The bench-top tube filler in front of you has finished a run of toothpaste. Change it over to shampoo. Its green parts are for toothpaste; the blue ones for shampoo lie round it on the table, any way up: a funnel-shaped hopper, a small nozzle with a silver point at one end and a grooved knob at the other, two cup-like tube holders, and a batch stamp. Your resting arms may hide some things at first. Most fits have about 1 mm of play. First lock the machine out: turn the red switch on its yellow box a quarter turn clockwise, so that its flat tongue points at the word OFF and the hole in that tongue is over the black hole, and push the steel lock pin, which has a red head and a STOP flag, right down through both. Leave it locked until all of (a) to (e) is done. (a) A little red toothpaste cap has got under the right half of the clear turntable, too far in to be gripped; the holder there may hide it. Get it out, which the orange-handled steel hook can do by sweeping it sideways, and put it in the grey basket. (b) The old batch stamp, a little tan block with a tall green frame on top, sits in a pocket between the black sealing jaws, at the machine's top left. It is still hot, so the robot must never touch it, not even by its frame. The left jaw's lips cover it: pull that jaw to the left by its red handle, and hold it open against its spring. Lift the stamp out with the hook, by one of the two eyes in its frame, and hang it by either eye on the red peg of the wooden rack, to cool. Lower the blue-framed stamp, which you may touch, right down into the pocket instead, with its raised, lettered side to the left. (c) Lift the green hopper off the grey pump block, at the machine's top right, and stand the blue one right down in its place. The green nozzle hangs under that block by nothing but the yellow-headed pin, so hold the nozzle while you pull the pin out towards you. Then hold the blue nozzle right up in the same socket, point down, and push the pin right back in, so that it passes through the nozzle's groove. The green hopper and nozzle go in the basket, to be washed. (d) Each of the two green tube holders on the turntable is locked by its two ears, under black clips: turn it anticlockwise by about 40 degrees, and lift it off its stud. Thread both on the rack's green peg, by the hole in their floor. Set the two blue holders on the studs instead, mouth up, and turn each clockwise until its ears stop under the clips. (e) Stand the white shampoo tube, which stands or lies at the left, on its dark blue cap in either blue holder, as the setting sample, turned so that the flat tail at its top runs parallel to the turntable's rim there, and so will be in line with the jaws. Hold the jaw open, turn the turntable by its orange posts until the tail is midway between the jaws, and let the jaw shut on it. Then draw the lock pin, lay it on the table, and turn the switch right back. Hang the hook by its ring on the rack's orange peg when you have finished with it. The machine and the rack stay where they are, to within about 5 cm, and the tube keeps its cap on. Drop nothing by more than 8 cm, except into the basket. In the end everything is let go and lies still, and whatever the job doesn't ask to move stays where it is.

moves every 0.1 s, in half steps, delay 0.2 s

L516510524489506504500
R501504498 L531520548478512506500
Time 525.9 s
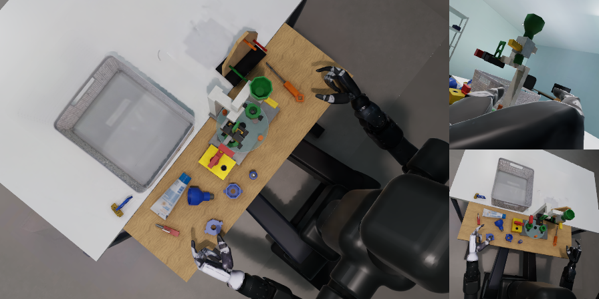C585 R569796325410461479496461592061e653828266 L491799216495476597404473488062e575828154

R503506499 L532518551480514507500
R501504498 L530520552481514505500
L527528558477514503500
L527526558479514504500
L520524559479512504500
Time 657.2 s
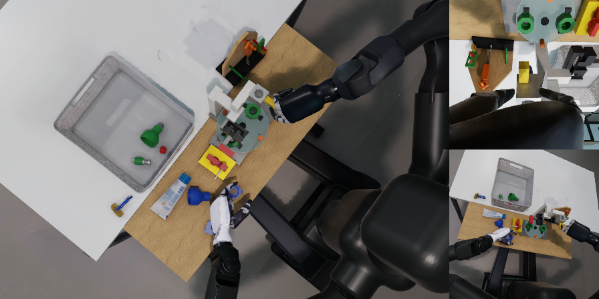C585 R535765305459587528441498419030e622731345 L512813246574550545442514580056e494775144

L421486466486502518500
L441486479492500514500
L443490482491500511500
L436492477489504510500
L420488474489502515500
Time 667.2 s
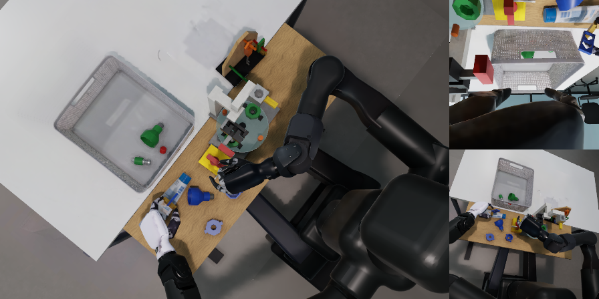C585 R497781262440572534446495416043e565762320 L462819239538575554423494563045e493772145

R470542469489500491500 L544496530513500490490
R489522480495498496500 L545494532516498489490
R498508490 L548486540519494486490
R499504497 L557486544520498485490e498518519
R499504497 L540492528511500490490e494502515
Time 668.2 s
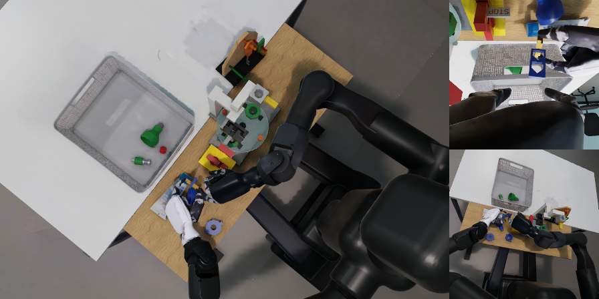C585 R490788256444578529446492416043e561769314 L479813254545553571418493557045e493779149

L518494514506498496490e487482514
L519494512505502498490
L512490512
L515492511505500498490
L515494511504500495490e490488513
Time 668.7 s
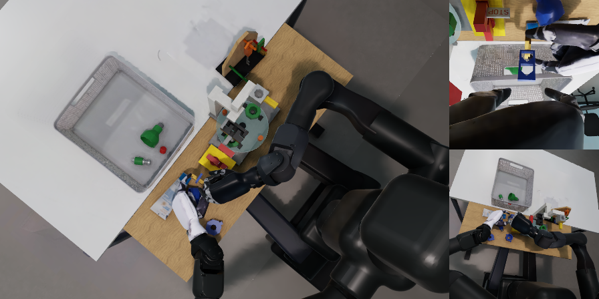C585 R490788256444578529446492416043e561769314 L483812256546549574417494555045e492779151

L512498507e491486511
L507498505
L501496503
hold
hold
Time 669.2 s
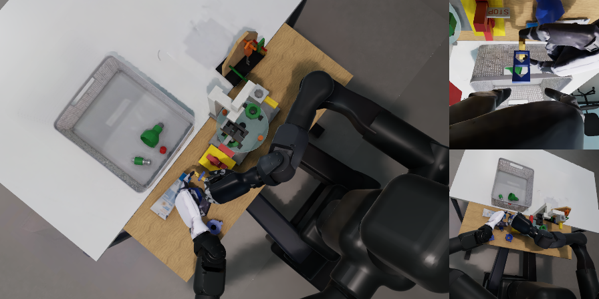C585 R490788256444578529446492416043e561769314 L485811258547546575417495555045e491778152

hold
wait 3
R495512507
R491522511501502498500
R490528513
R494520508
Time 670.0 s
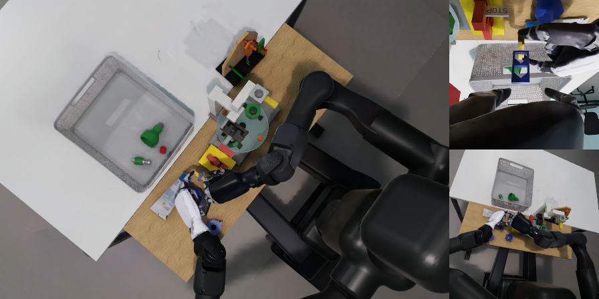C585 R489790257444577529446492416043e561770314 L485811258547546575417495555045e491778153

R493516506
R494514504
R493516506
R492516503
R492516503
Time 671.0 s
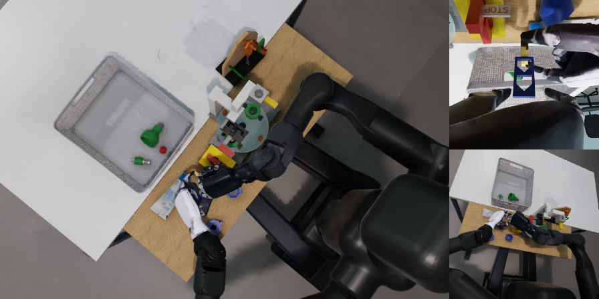C585 R486795260445578530445493417043e562773314 L485811258547546575417495555045e491778153

R502502496498500499478
R502502496498500499478
R502502496500500500478
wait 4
L500498500500500500520
L500498500500500500520
L499498502500500500516
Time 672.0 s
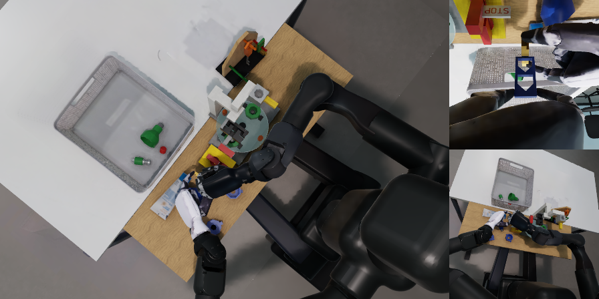C585 R486796260445578530445493417025e562773314 L485811258547546575417495555045e491778152

L497500501500498500505
R498496504
R500496504
R500496504
L491494485
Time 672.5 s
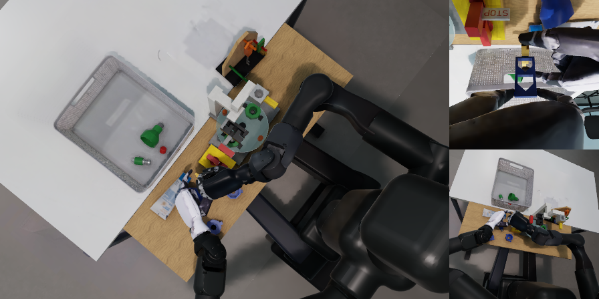C585 R486796259445578530445493417025e562773314 L485811258547546576417495555056e491777152

L483486473
L477482466
L476482464
R509474510 L484490476e498468484
R516446518499502497490 L492498488e495476496
R519428526501504498490
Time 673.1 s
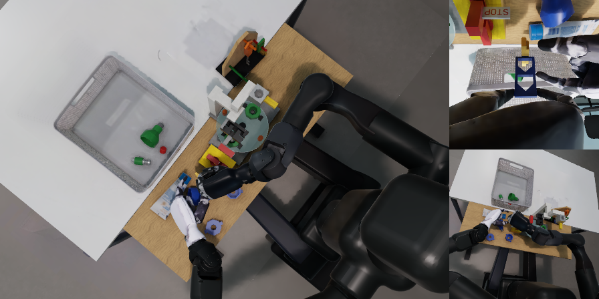C585 R487795260446579529445493417025e563772315 L481807252547545576416495555056e491773148

R509444519
R512448518504502500490
R521442522
R520426524502502501490
R521426531 L518486519509502495500
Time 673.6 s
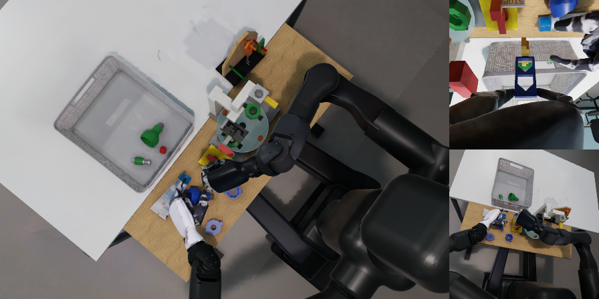C585 R492782264449581530442494419025e564763319 L481807252547546576417495555056e491771148

R523432534502502501490 L538472538516502487500e491508527
R524434536 L553464549521504483500e489516535
R514454528502502501490 L542474538513506490500
R520466539 L540474534514506488500
R532474553502498496490 L542468538520504485500
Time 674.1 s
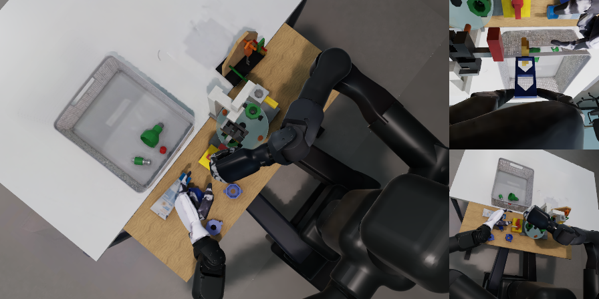C585 R497767271450581530441493420025e569753326 L487802258550534579416496555056e490773152

R534470563 L550466541522506484500
R532478566 L542474533521506483500
R531492559503502499490 L530480526517504486500
R528502551 L522486520514502488500
R523506543503502497490 L517488516511502490500
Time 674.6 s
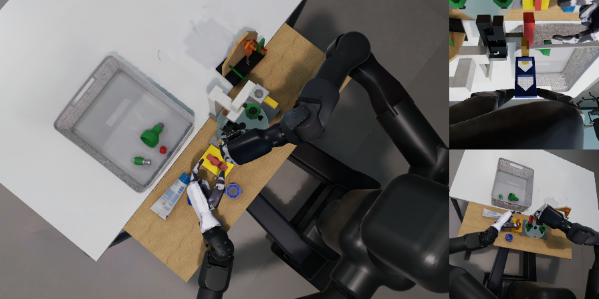C585 R504762282451582530442495419025e578748333 L495795266555515582417498556056e489778157

R521504533 L514490513508502491500
R513502521 L509494508507502494500
R509508515e519486511 L510492507509502493500
R509512510e517486507 L512492507510502491500
R510514513503502497490 L512492507508504491500
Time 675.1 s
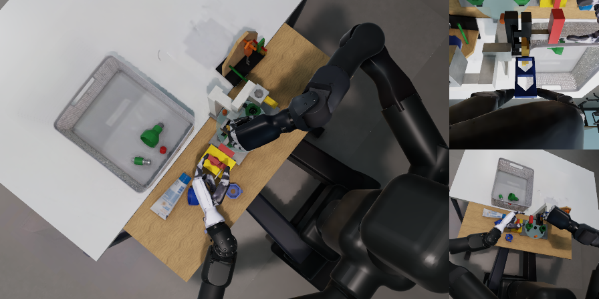C585 R508763289451582531442496419025e585747338 L498793268557505582418499557056e490782159

R506508511 L512494507508504491500
R505510509 L510492507510502491500
R506512511 L512494507510502491500
R503508508 L510496507507502494500
R502506505 L507500503
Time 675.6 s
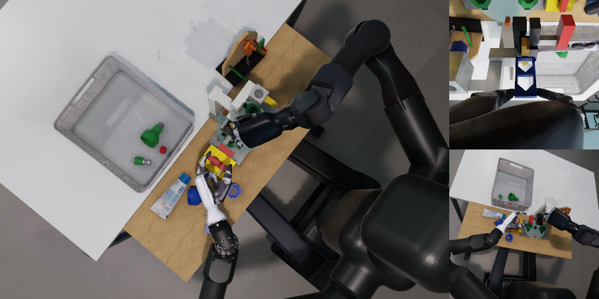C585 R510766291452582533441498419025e588747339 L500790269558494581419500558056e491785160

Re504490502 L504498502
Re504490502
hold
hold
hold
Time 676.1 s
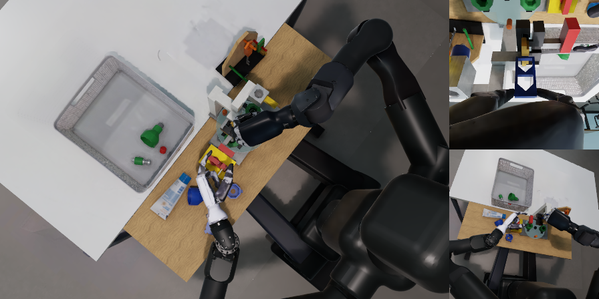C585 R510767292453582532441498419025e589747340 L500790270558493581419500558056e491786161

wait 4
L510500513
L519498526
L523496534
L521496533
L512496523
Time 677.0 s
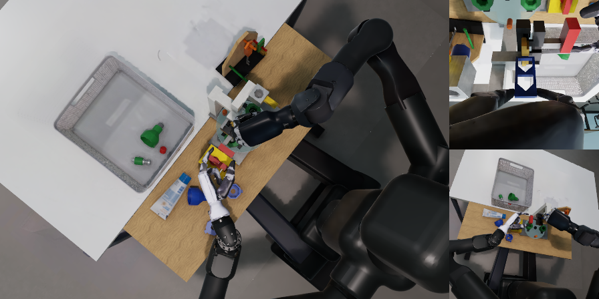C585 R510767292453582533441498419025e589747340 L502790273558492581419500558056e491788164

L507498509
hold
L500502500497500501460
L499502502497500501460
L499502502497500501460
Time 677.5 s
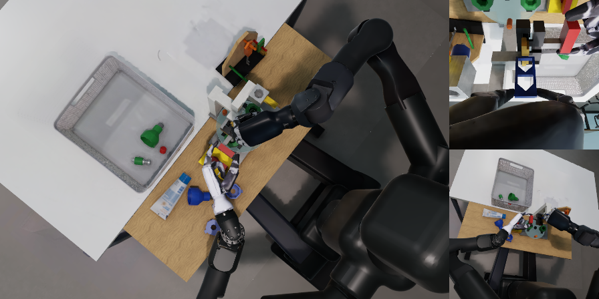C585 R510767292453582533441498419025e589747340 L504789276559492581419500559046e491789168

L500502500500500500460
L500502500500500500460
L494502493
L490500487
L489500484
L490500487
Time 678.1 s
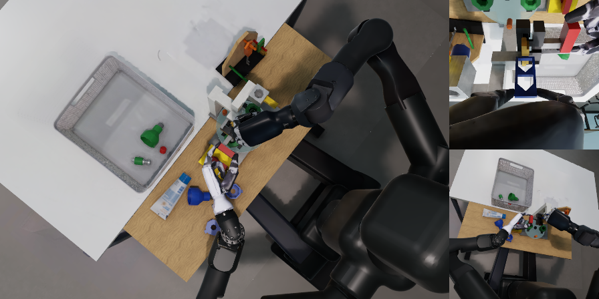C585 R510767292453582533441498419025e589747340 L504789276559492581419500559046e491788167

L490500487
L489500484
L487502484
L491502485
L493502491
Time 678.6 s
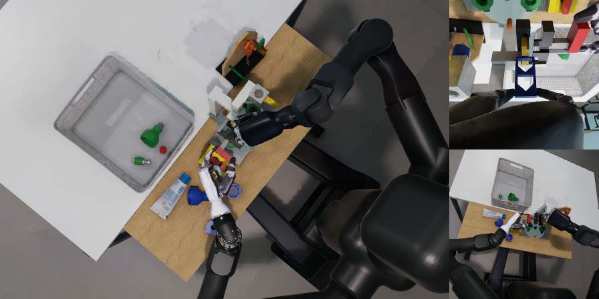C585 R510767292453582533441498419025e589747340 L502789273559492581419500559046e491787165

L496502494
L497500497
L497502497
L497502497e505508493
L497502497
hold
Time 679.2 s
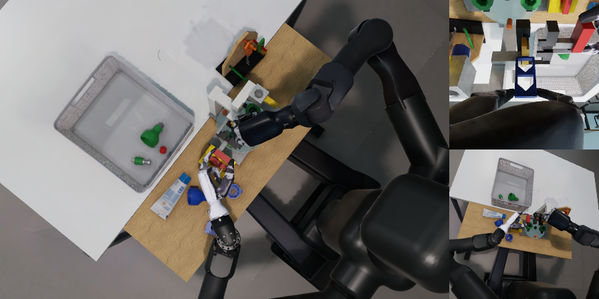C585 R510767292453582533441498419025e589747340 L501789272559492580419500559046e491787163

hold
hold
R498508499
R496516500
R497522497
R500524496
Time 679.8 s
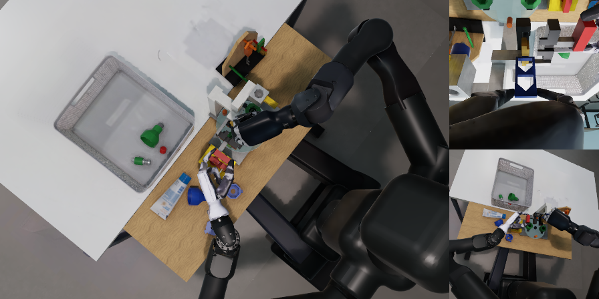C585 R510767292452581533441498419025e589747340 L501789272559492580419500559046e492787163

R502524496
R502522496
R502522496
R502524496
R502522496
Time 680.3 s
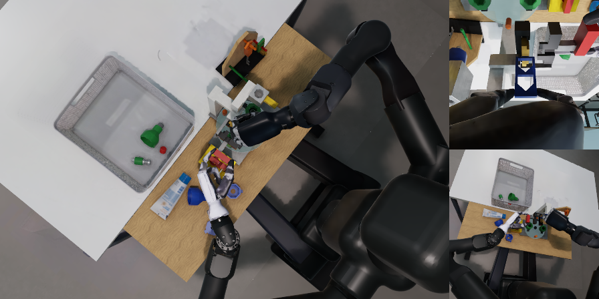C585 R509771292452581533441498419025e589749340 L501789272559492580419500559046e492787163

R502514496
R502508496
R501506498
R501504498
R501504498
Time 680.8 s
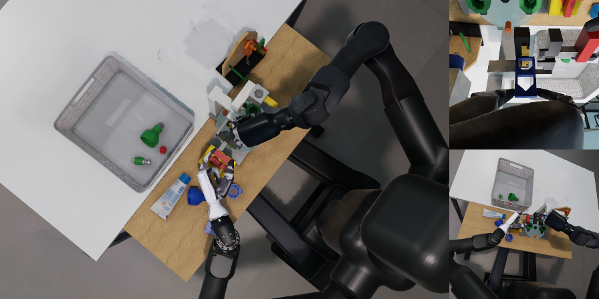C585 R509773292452582533441498419025e589751340 L501789272559492580419500559046e492787163

R501504498
hold
hold
hold
R503502499500500500527
R501502498500500500527
R501500498499500502518
R499498502499500502505
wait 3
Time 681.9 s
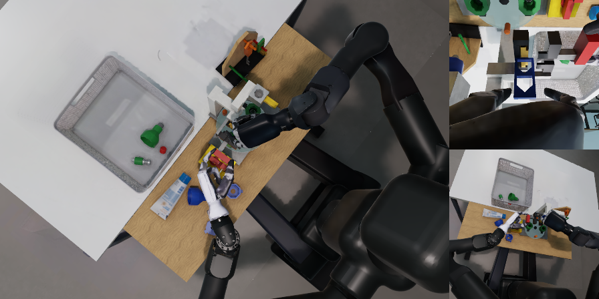C585 R509774291452582532441498419042e589751340 L501789272559492580419500559046e492788164

R507470499 L508500508
R512442497 L516500518
R526446481504504502516 L518498523
R537460466507508503516 L518500523
R542506457506506502509 L511500516
R541540457506504502500 L506500507
R541560461504504500500
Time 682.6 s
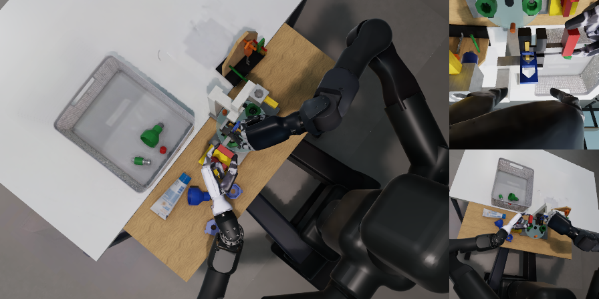C585 R516765288453580537436498423055e587748339 L504789276559492580419500559046e492789167

R534574471503502499500 L501500503500500500520
R527580483 L502500501500500500520
R525584491499500497500 L502500501500500500515
R525580508
R522582520499498497500e556592511
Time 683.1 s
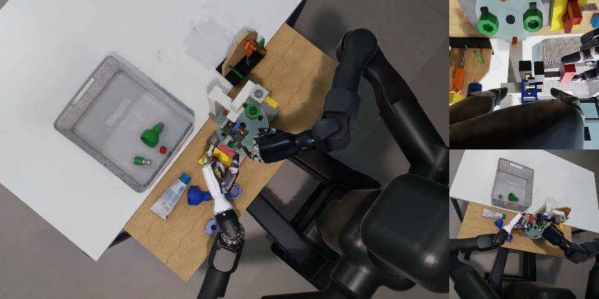C585 R522780284451576542433498425055e586759337 L504790276559492581419500559055e492790168

R521578533e571590513
R522582544496502494500
R518576554494500493500
R518570560496500494500
R514566569498502490500
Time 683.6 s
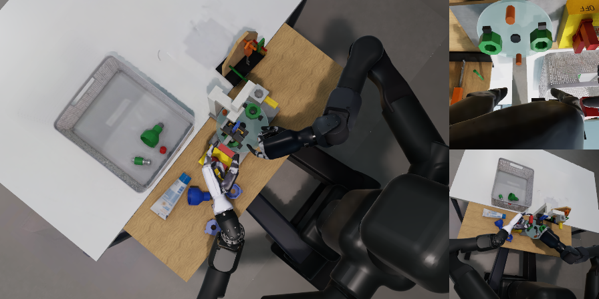C585 R525796289448577537437496422055e598774340 L504790276559492581419500559055e492790168

R511564570495500487500
R508560571495500487500
R506558572496500485500
R504558567495500482500
R502548562496500485500
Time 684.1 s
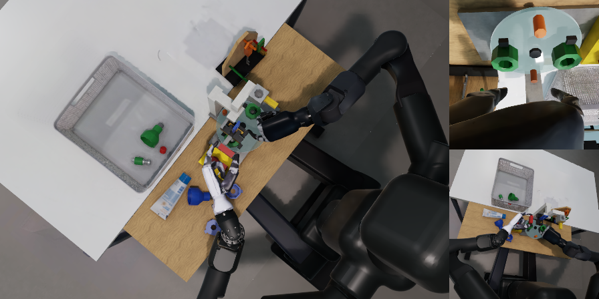C585 R526809302452582531441496420055e613774343 L504790276559492581419500559055e492790168

R501534544496500489500
R503518523498502495500
R503508508
R504504502 L490500489
R502504501 L483502479
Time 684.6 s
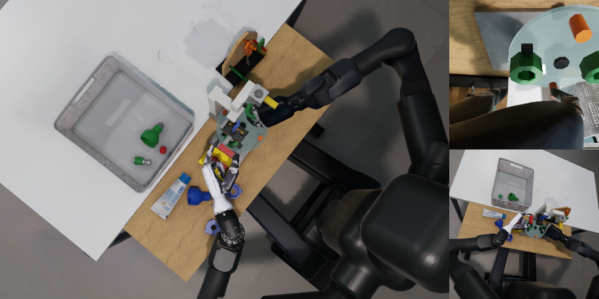C585 R526815310458586529441498420055e616773344 L504790276559492581419500559056e492789167

R502504501 L478504475
L482504481
L485502485
L488502486
L487502486
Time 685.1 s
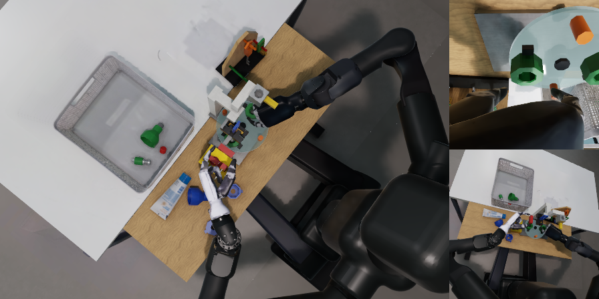C585 R526816311458586529441498420055e616773344 L502790272559493580420500560056e492788163

Re497488503 L487502486
Re497488503 L487502486
R498496504 L488502488e508506486
R495490502 L492502494e507508490
R497496501 L495502496
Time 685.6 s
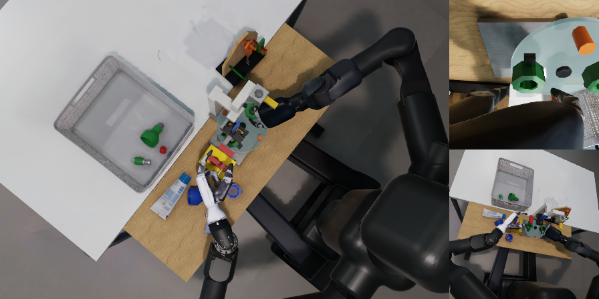C585 R527817310459587528441498419055e616772344 L500790269560492580420500560056e492787160

hold
hold
hold
hold
R496516500
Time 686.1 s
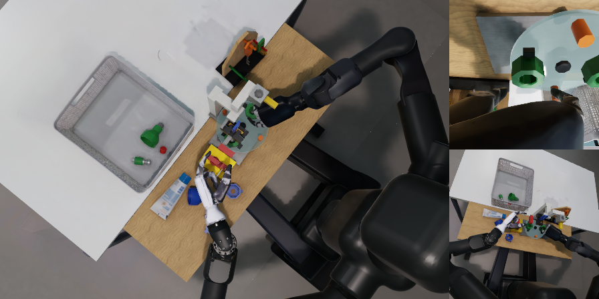C585 R527817311459586529441498420055e616772344 L499790269559492580419500559056e493788159

R490532498500498500500
R487542499
R490546498
R494530498
R498514495
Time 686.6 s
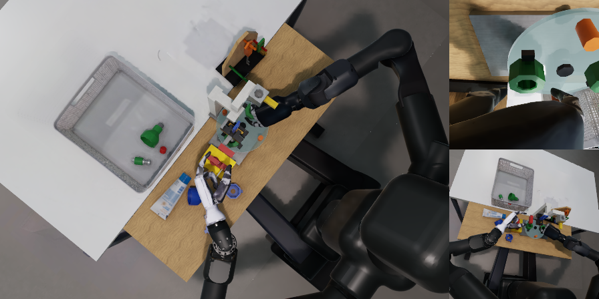C585 R524822312458586529441498419055e615774344 L499790269559492580419500559056e493788159

R498504495500498500460
R499502497500498500460
R500502496500498500460
R500502496500498500460
R502502496500498500460
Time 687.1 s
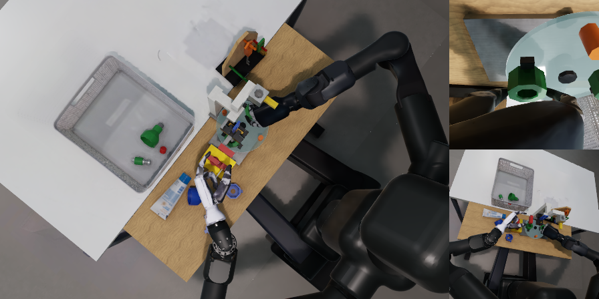C585 R524823312458586529441498419045e614775343 L499790269559492580419500559056e493788159

R501500498500482500490
R499498502501466498490
R503500503502460496490
R501500503503460499490
R499500502500460500490e469454506
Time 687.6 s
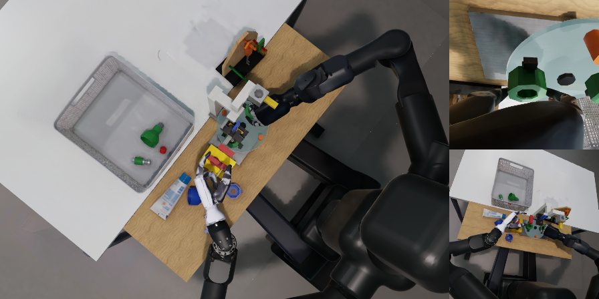C585 R524823312453586521457498410045e613772344 L499790269559492580419500559056e493788159

R497500501501460498490e459452504
R497498501503458497490
R495498502503458497490
R495500502501460498490
R494500504503462499490e440472487
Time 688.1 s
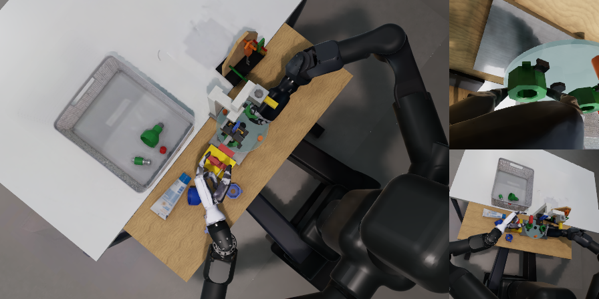C585 R524823312449586502494498400045e606765344 L499790269559492580419500559056e493788159

R493484506503480499490e457458493
R491470507504494500490
R493460506
R498456506
R497468507e499464502
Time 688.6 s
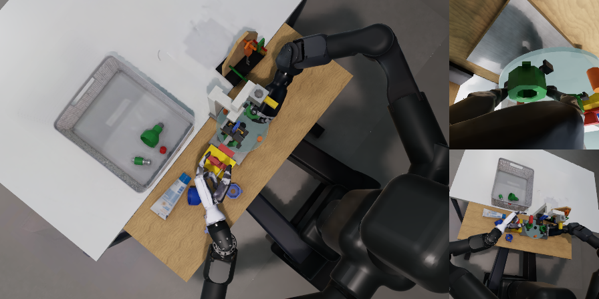C585 R525822311451587493511499401045e598759343 L499790269559492580419500559056e493788159

R496482509e497474501
R497490507
R496490505
R496492505
R497492507
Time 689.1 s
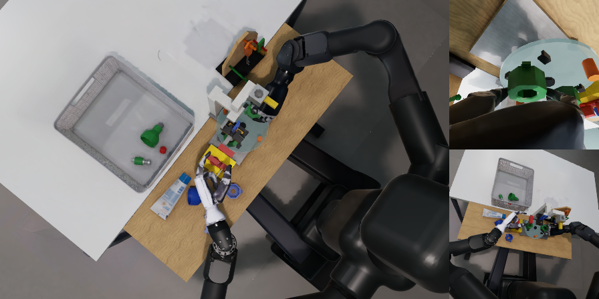C585 R525818311451587493511499401045e598755343 L499790269559492580419500559056e493788159

R498494506
R498496504
hold
hold
hold
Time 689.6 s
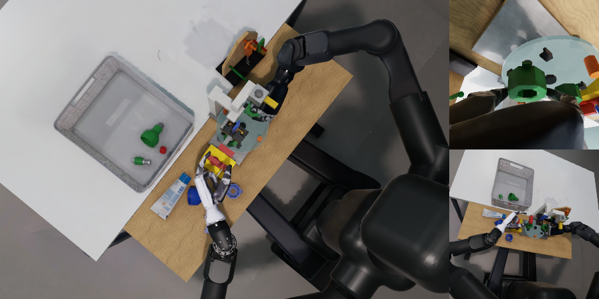C585 R524817312450586494510499401045e599754344 L499790269559492580419500559056e493788159

R507500509513496510490
R515498520527490518490
R520496524531488520490
R516492524531490520490
R509494519533490521490
R506494516532490522490
R506496511530490522490
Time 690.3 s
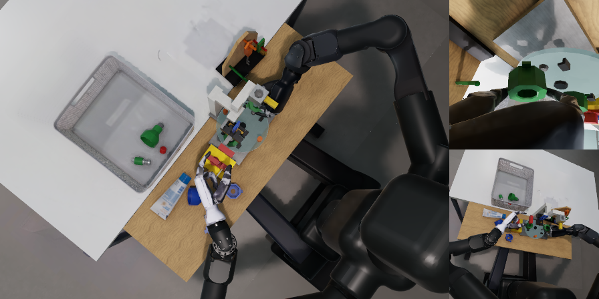C585 R527817317435575511517528405045e604751345 L499790269559492580419500559056e493788159

R506498511531490520490
R505502509531490520490
R507502505530490522490
R509504504530488522490
R512504503528488521490
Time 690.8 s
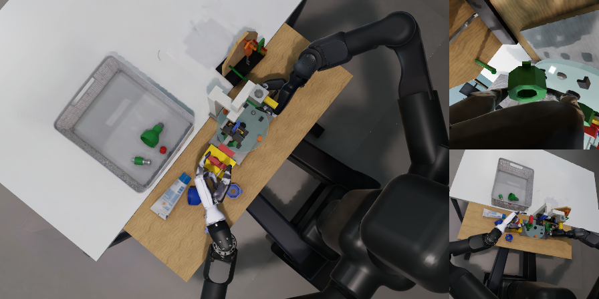C585 R527816320420555523516557419045e608749346 L499790269559492580419500559056e493788159

R515506506528490521490
R515506505528490521490
R515506506529490519490
R515506506531490520490
R512506507531492520490
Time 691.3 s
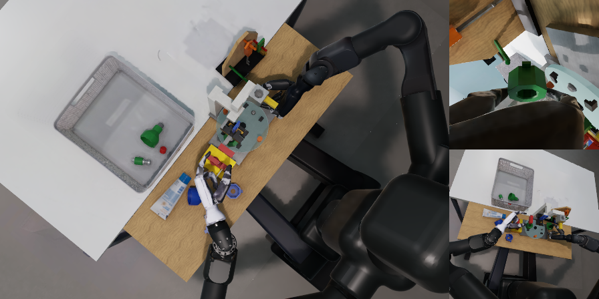C585 R528816321408530526509579439045e612750347 L499790269559492580419500559056e493788159

R511506509531494518490
R504504506531492518490
R501500503531492518490e427442484
R490498502523494512490
R472482494513490506490
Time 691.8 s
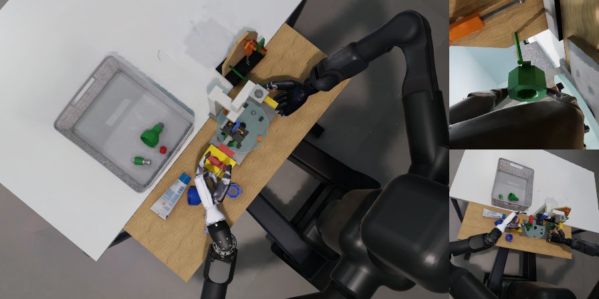C585 R532818325404507528496593463045e611749347 L499790269559492580419500559056e493788159

R472486499507494505490
R483500508507496503490e467486490
R487504510506496502490e465486489
R484500506506496502490
R486496503
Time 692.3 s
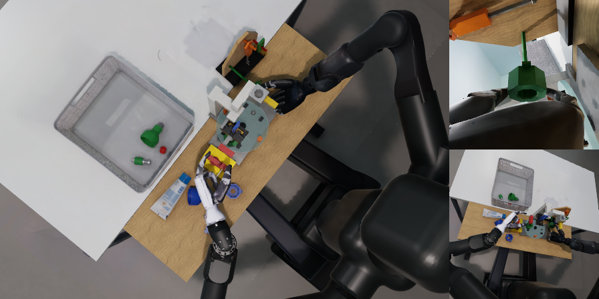C585 R528817326403502524494595469045e602743344 L499790269559492580419500559056e493788159

R494500499
R496500498
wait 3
R496502505500502500490
R493504510
R494504508
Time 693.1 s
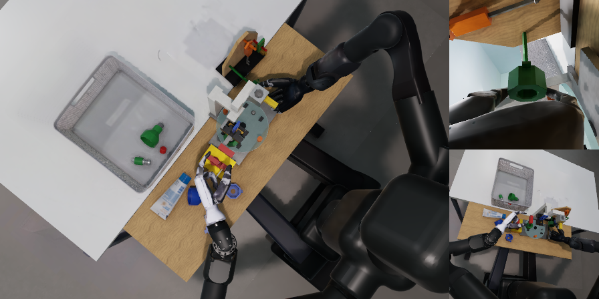C585 R526816326403500523493595470045e600743344 L499790269559492580419500559056e493788159

R494504508
R492504508e486496496
R489504510e485498495
R488504508
R491500505
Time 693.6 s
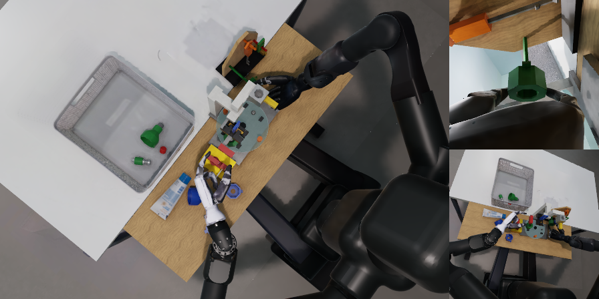C585 R525817329403501524493595470045e599743343 L499790269559492580419500559056e493788159

hold
hold
hold
R490504509
R479504517
R475506522
